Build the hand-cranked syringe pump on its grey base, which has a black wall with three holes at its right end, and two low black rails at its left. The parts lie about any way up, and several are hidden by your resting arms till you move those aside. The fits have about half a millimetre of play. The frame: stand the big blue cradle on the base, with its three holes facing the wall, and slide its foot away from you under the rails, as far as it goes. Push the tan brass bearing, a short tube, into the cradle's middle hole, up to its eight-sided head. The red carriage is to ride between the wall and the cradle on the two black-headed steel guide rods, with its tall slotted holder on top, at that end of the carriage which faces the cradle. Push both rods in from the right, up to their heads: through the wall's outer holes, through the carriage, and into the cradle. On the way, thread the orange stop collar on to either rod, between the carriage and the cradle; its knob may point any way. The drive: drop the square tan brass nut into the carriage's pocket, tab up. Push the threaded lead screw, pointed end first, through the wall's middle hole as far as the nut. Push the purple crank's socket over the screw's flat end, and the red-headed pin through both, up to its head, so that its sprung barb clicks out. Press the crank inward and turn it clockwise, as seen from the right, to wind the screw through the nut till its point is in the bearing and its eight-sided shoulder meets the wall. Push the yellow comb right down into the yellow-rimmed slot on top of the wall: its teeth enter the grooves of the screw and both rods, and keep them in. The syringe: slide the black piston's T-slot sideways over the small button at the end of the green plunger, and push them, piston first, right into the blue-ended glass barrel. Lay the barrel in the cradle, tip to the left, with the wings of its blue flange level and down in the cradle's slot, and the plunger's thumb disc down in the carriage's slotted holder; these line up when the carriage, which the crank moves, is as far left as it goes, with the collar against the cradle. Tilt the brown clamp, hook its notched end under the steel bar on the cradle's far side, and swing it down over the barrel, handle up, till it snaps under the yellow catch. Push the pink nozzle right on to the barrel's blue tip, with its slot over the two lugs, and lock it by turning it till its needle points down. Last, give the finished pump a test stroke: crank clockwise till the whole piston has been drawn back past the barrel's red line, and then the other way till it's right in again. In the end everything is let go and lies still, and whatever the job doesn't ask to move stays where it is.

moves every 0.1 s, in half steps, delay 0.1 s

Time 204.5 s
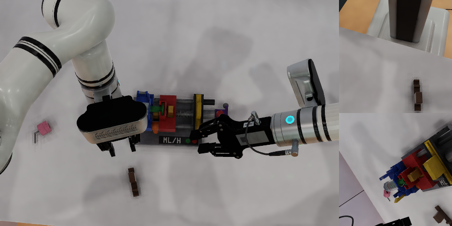C575 R518690287413550498543574449029e599632239 L481705283508592462402500479033e447617272

R525484508514494505500
R510496503
hold
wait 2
L503492486
L506484473
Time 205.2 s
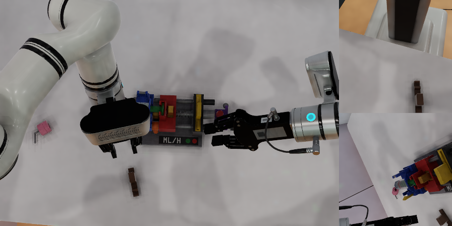C575 R521688288412548499543578455029e601631238 L482704283508592463402500479033e447619271

L503504462500502500492
L503528458500502500492
L503560464500500500492
L506580471
L504580478
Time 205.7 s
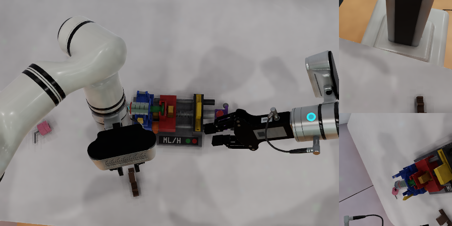C575 R521688288412548499543578455029e601631238 L483714274507593463402500479024e443625267

L505570482
L503550488
L503536490
L502518496500502500476
L500506498500502500476
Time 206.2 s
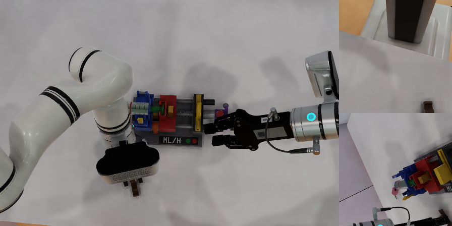C575 R521688288412548499543578455029e601631238 L483726271507593463402500479013e447630264

L502500502500500498487
L500500500500500498489
L500500500500500500489
L500500500500500500489
hold
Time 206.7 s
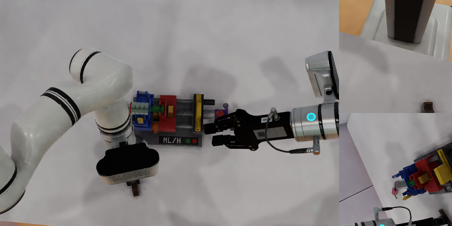C575 R521688288412548499543578455029e601631238 L483726271508592463402500480012e446629265

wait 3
L500474502500498500490
L500450502500496502490
L499416516501470512490
L500392526502444524490
L501398534504434526490
L503410536504432528490
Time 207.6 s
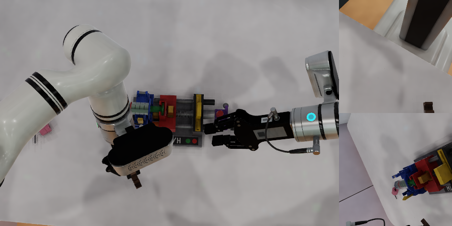C575 R521688288412548499543578455029e601631238 L485705275507594467417487446011e442625267

L503434534504426528490
L505450534506422528490
L501466532506420526490
L505470532508420523490
L503476532508420523490
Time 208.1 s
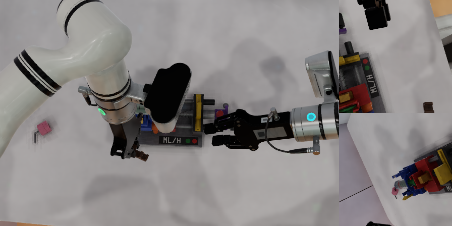C575 R521688288412548499543578455029e601631238 L486693284505597475482477404011e442620270

L505480532508420521490
L504486530508418519490
L506490528508418519490
L506494528507418517490
L508496527509418515490
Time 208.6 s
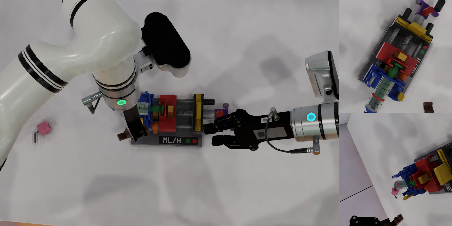C575 R521688288412548499543578455029e601631238 L487690292502599485560487421011e445619271

L506502528509418513490
L506506530509418511490
L507524538509418509490
L509538541511420507490
L508544529506454503490
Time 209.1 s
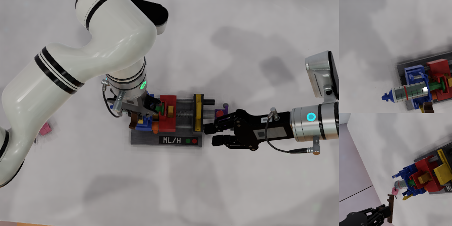C575 R521688288412548499543578455029e601631238 L488694301500600495599500487011e450620270

L507546517502488500490e512500499
L505526510
L502506504
hold
hold
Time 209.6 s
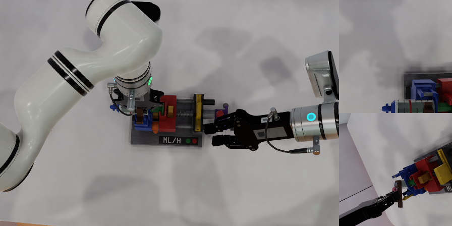C575 R521688288412548499543578455029e601631238 L489700303500600496600500493011e452621270

hold
L498502502
L500506504
L501508508
L503508510
L502506506
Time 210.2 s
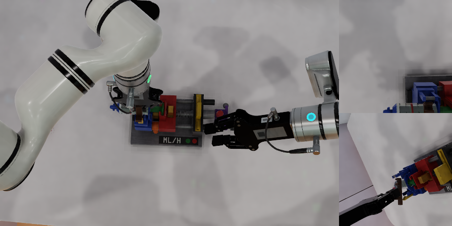C575 R521688288412548499543578455029e601631238 L488701305500600496600500493012e452620270

L504506506
L505506512
L505504512
L507500509
L500500500500500500490
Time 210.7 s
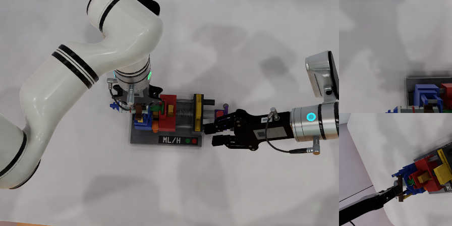C575 R521688288412548499543578455029e601631238 L488702306499600495600500493012e454619270

hold
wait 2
L502498502502502500490
L502498504504502498490
L502500506
L500500502
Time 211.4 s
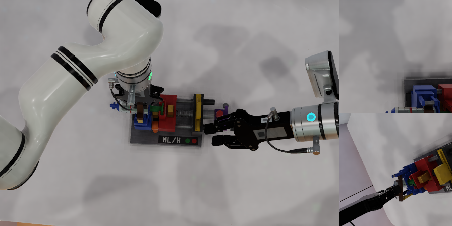C575 R521688287412548499543578455029e601631238 L489702306500600496600499492012e453619270

L502500502
L504500500
L502500500
hold
hold
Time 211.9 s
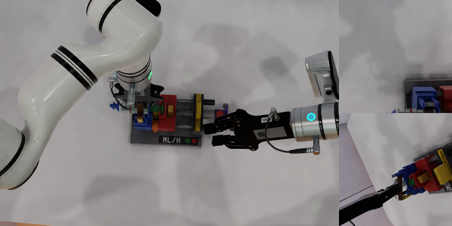C575 R521688287412548499543578455029e601631238 L489702307500600496600500492012e454619270

hold
hold
hold
L500502502
L500504506
L500502504
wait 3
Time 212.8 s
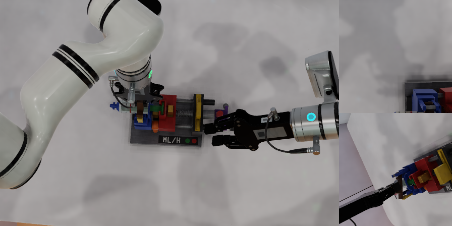C575 R521688287412548499543578455029e601631238 L489702307500600496600500492012e453620270

L500496502
L500494502
L500494502508500499490
L500496502516500499490
L498504500524500498490
L498506500530500498490
L498508498532500497490
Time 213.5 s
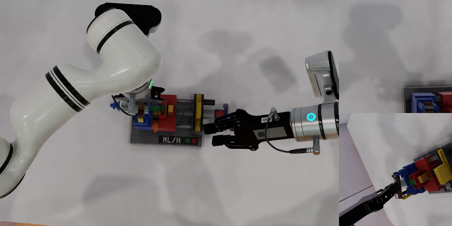C575 R521688287412548499543578455029e601631238 L489702307501599513600500492012e447626267

L498508500530500498490
L498508500526500498490e464524479
L498506500524500498490e466518483
L498506500524502498490
L498508500526500498490
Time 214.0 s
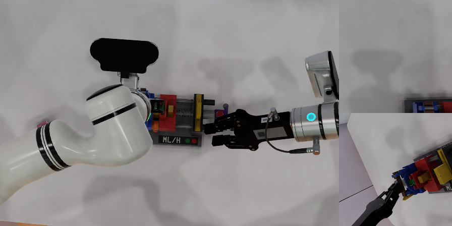C575 R521688287412548499543578455029e601631238 L489703307503593536600500491012e438634261

L498506500516500499490
hold
hold
hold
L500502500500500500514
L500502500500500500508
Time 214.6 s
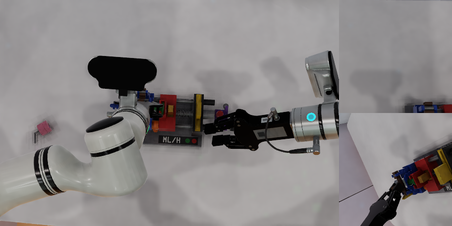C575 R521688287412548499543578455029e601631238 L489703308503590543600500491012e436637258

L500502500500500500506
hold
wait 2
R483508513523488492500 L500478500
R468514529547474484500 L500458500
R462512531547472484500 L492458501494504497500
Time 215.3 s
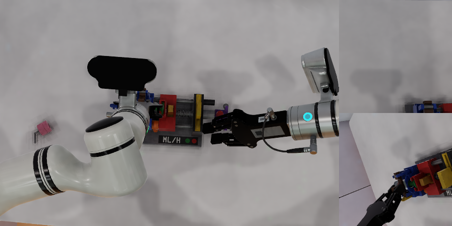C575 R518689290415553500551582473029e600630240 L489700307504590543600500491020e435636259

R468512525537476487500 L484472497486508495500
R472512522535478487500 L478476498482508495500
R472510522535478487500 L480476498482510495500
R460514531547464482500 L455472492463522487500
R451520540558452475500 L432470483442536479500
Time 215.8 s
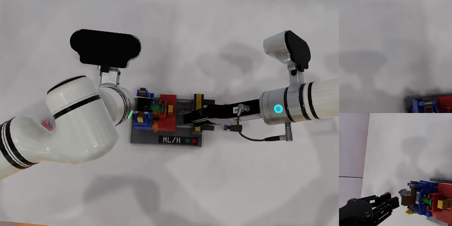C575 R511693297423564501563575518029e594628247 L484694304514597521597491477020e428629262

R447516540554452477500 L407470488450540480500
R455516536548454478500 L400474480464546481500
R474510520525474488500 L390488477483546485506
R487500507506494498500 L390496479497546488506
L388514475509544491511
